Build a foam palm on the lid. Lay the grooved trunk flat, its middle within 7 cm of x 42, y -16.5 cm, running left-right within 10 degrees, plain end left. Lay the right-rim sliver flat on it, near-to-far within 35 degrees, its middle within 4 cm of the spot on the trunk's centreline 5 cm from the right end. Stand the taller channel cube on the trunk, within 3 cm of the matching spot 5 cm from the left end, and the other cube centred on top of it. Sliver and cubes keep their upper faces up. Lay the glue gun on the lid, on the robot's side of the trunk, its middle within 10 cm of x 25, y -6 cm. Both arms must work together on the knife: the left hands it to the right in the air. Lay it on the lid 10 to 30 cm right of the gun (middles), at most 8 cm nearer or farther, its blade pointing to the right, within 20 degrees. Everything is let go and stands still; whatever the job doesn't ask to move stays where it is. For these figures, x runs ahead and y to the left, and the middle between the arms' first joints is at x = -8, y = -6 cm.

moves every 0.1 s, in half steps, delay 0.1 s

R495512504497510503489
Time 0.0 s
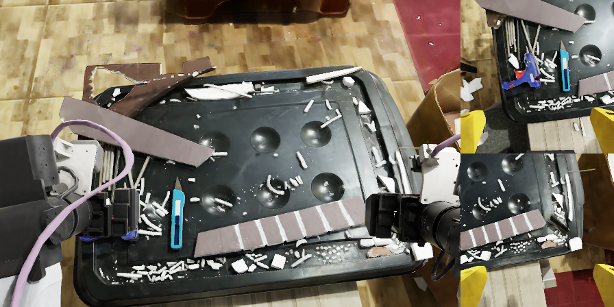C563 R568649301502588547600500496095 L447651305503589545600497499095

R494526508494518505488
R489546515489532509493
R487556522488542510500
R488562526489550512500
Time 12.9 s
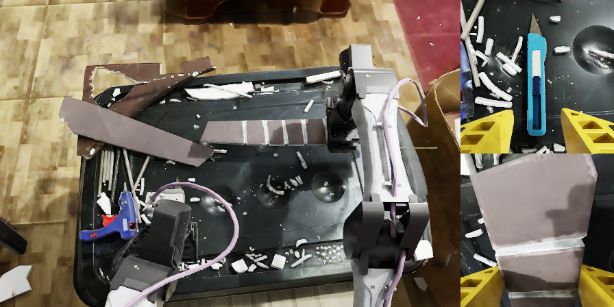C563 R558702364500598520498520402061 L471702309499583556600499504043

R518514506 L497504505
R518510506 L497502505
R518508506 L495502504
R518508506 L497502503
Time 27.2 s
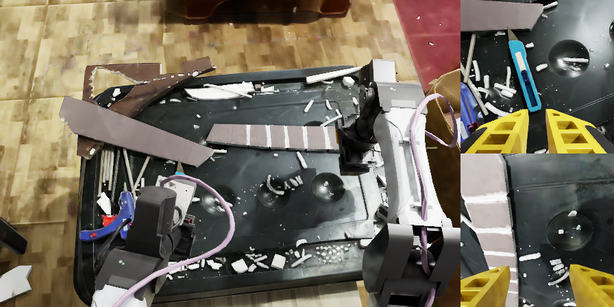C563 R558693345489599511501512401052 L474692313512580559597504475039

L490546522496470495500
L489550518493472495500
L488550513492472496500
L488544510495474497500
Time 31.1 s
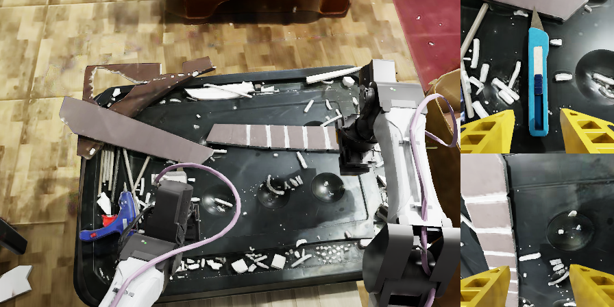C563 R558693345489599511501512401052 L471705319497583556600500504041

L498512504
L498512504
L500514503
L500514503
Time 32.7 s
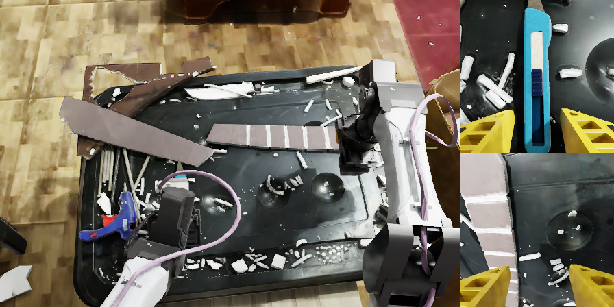C563 R558693345489599511501512401052 L471712319497582557600500504041

hold
L498500501500500500494
L498500501500500500494
L498500501500500500489
L498500501500500500489
L498500501500500500489
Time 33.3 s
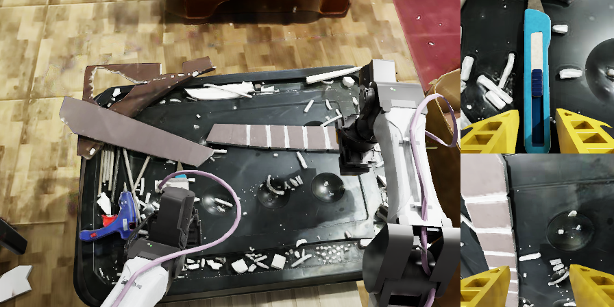C563 R558693345489599511501512401052 L471712319497582557600500504030

L500500500500500500489
L500500500500500500489
L500500500500500500489
L500500500500500500494
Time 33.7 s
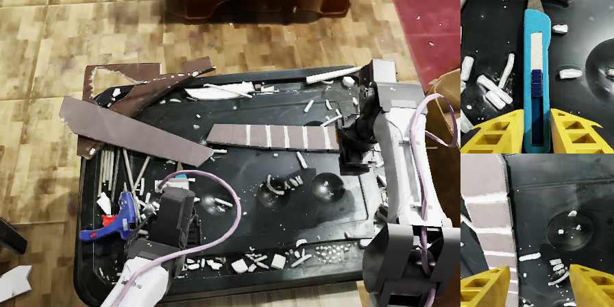C563 R558693345489599511501512401052 L471712319497582557600500504023

L500500500500500500494
R494494484500496503500 L500480500500500500494
R488484468501494504500 L500462500500500500504
R481472443502490509500 L501442502500512500500
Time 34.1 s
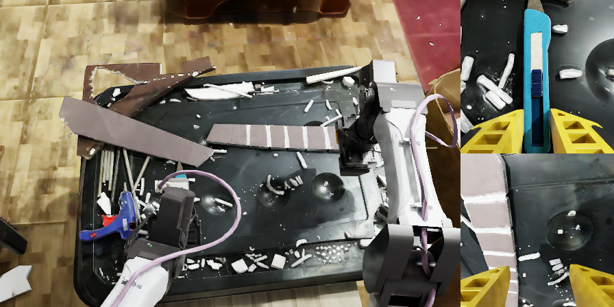C563 R558693344489599511501511401052 L471712319497583556600500504023

R473460434506486513500 L504426505503522500500
R470458434507482515500 L506418508506530500500
R466462435507480518500 L514420507506538500500
R464468433504480517500 L521424503504542502500
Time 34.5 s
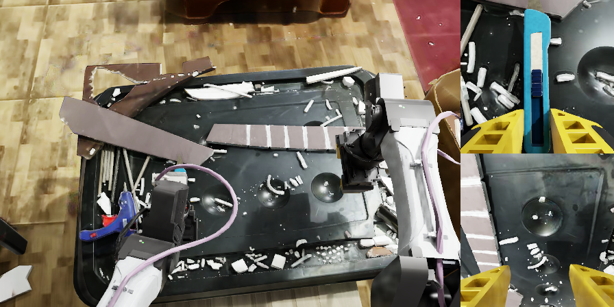C563 R555686333485598512506513401052 L470705320500582557600501498023

R466474435501480517500 L524432501503542503500
R469478445503482516500 L540434500504548502500
R471482454502484514500 L551438498505554503500
R477492470499488511500 L564446498507558502500
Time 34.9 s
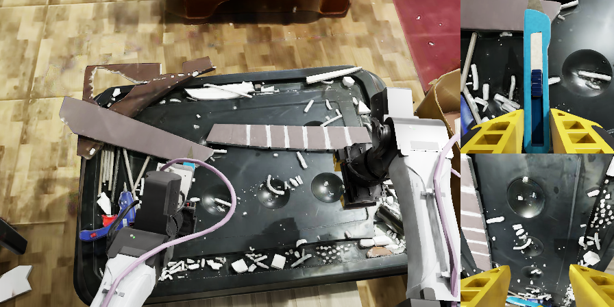C563 R552681323479597514512517402052 L473698321509582556598504480023

R484500485498492510500 L570452496507560502500
R489508493496494508500 L583460495508564501500
R489510496497496505500 L590466495507564502500
R489508496497496505500 L597474497507564502500
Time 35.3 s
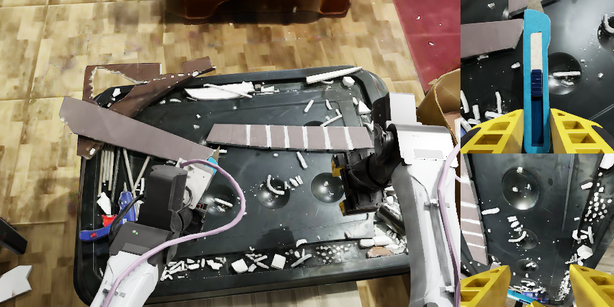C563 R550679321477596514514517403052 L481694320521581554589507456023

R490508498497496505500 L598480495506564500500
R493508498497496505500 L598480495506562500500
R493508498497496505500 L598476495507562499500
R492508499497496505500 L601474495507562499500
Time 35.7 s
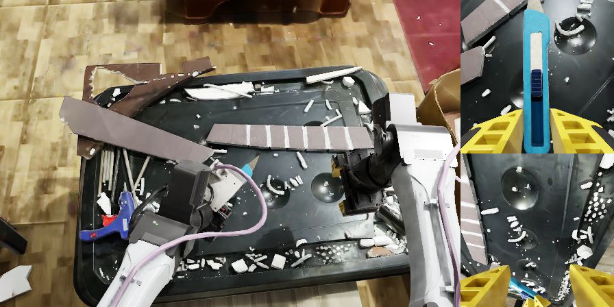C563 R550679320477596514514517403052 L495694320533582547573510432023

R492508499497496505500 L600474494507562499500
R492508499497496505500 L600476491507562499500
R492508499497496505500 L593478489506560498500
R492508499497496505500 L572480489505548496500
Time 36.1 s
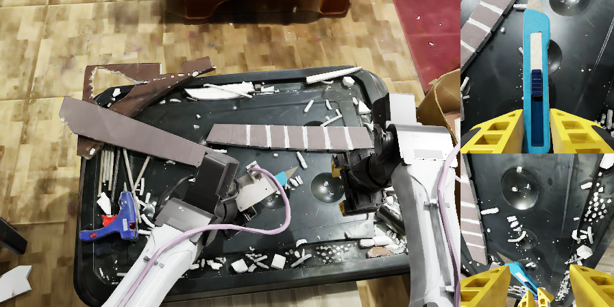C563 R550679320476596513514517403052 L508693320543582538551513415023

R493508498498496504500 L562480489505542496500
R494508500 L553480489503536497500
R497508500 L555478490502536496500
R497508500 L551478489502532496500
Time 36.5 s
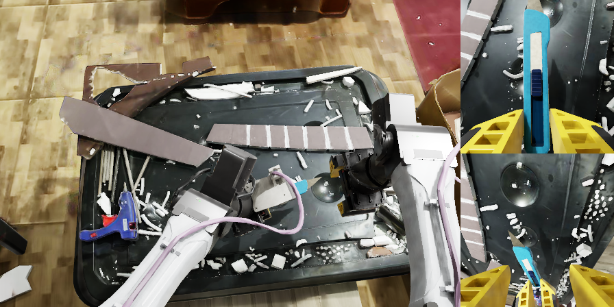C563 R550679320475596513515517403052 L516694320547582532536515408023

R500508500 L543478489500528494500
R500508500 L539480488500524494500
R500508500 L536480487498522494500
R497508500 L535482489498522494500
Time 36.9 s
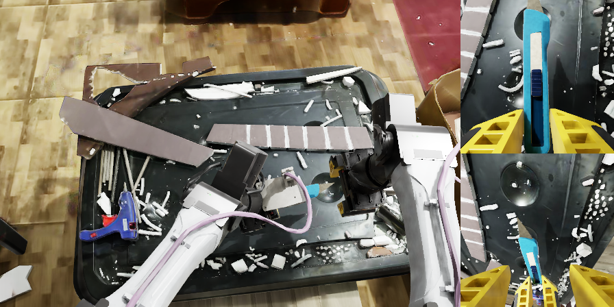C563 R550679320475596513516518403052 L520693320549582528526517405023

R498508501 L535480489498522494500
R500506500 L532482488499520493500
R501504502 L528480487499516493500
R500504500 L524480488499514493500
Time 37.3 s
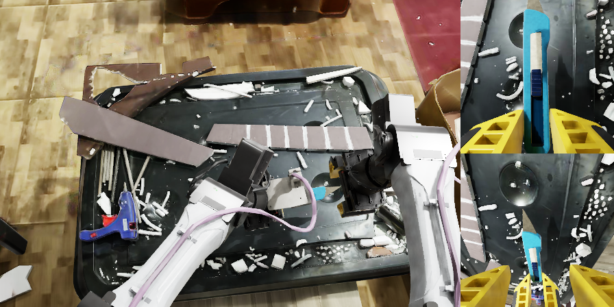C563 R549680320474596513516517403052 L523693319550583525521517404023

R498504501 L521480490498512494500
R498504501 L519480492496510493500
R500504503 L519480492498510491500
R501504502 L518482490498510491500
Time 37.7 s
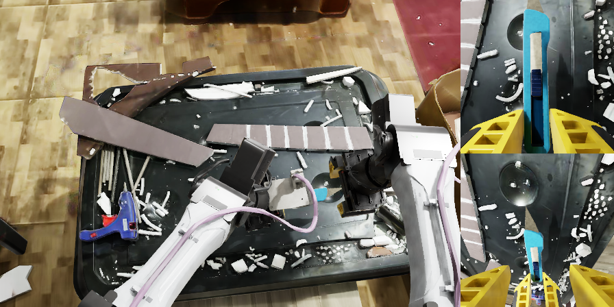C563 R549680320474596513516517403052 L523693319550583525519517403023

R501504502 L518482490498508491500
R500504503 L517482489498508491500
R498504501 L518482490498508491500
R498504501 L517482489496508493500
R500504503 L517482489498508491500
R500504503 L517482489498508491500
R501504502 L518482490498508491500
R500504503 L518482490498508491500
R500504503 L517482489498508491500
R498504501 L517482489498508491500
R500504503 L518482490498508491500
R500504503 L518482490498508491500
R501504502 L517482489498508491500
R501504502 L515482490498508491500
R500504503 L518482490498508491500
R498504501 L518482490498508491500
R498504501 L517482489498508491500
R500504503 L516482491498508491500
R501504502 L516482491498508491500
R494522505 L516482491498508491500
R488538508 L517482489498508491500
R485550510 L517482489498508491500
R483544517503498500500 L513482491498508494500
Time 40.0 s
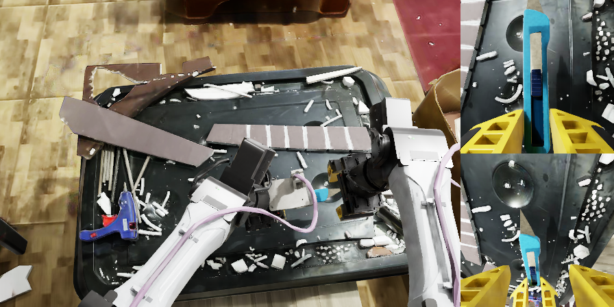C563 R549683319474596510516515402052 L524693319551582524519516403023

R484536521507500499500 L513484494499506496500
R486532520507500499500 L513484494499506496500
R489524518 L513484494499506496500
R490516516 L512484495499506496500
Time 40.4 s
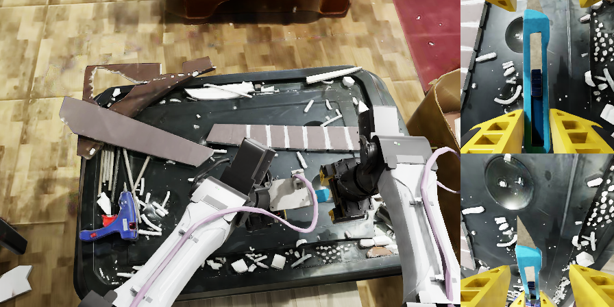C563 R547689320474596510518516403052 L524693319552582523518516403023

R493516516 L512484495499506496500
R492520512 L512486495499506496500
R491524511 L510486494499506496500
R491524511 L510486494499506496500
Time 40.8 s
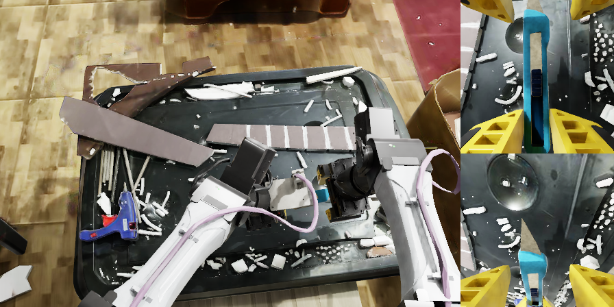C563 R546691321474596512519517403052 L524693319552582523518516403023

R492522509 L510486494499506496500
R495516510 L510486494499506496500
R496512508 L510486494499506496500
R498512507 L510488494499504496500
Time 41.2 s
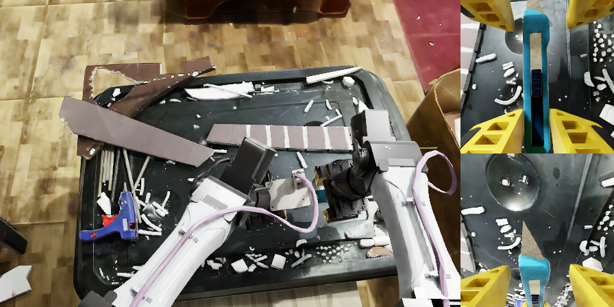C563 R545692321474596513519518403052 L524692319553582523517516403023

R497512505 L507492496
R497512505 L505496496
R497512505
R497512505
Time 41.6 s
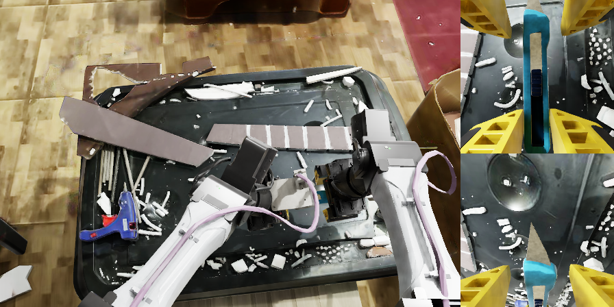C563 R545692322474596513518519403052 L525691318554581522516515403023

R498512504
R497512505
R497512505
R497512505
R497512505
R498512504
R498510504
R500508503
R498506501
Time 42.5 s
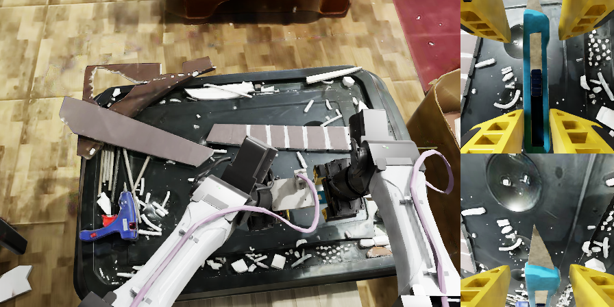C563 R545693322474596513518518403052 L525691318554581522516515402023

R498506501
R500506500
R500506500
R500506500
R500506500
R500506500
R500506500
R500504500
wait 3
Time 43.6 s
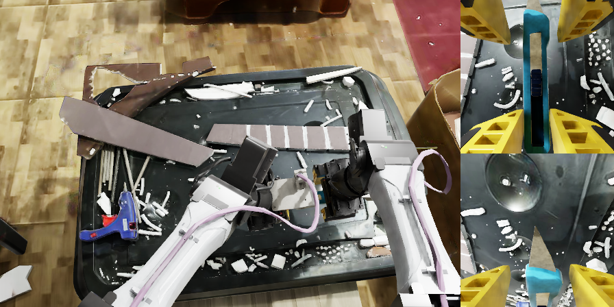C563 R545693322474596513517518403052 L525691318554581522516515402023

hold
R502502499499500498494
R502502499499500498494
R502500499499500498489
R502500499500500500489
R502500499500500500489
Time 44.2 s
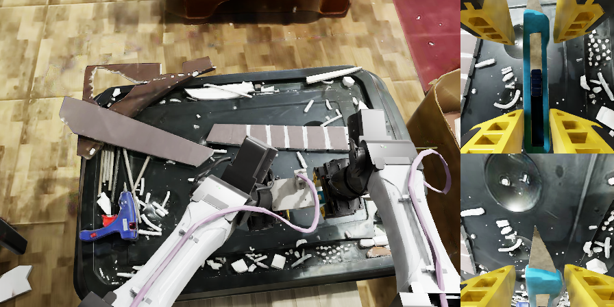C563 R544694322474596512517517403038 L525691318554581522516515402023

R502500499500500500489
R502500499500500500489
R501498502502500499489
R501498504502500499489
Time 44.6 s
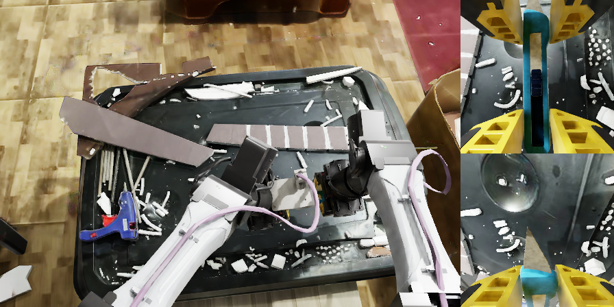C563 R544694322474596511517516403026 L525691318554581522516515403023

R501498504502500499494
R501498504502500499494
R501496504502500499494
R501496504502500499504
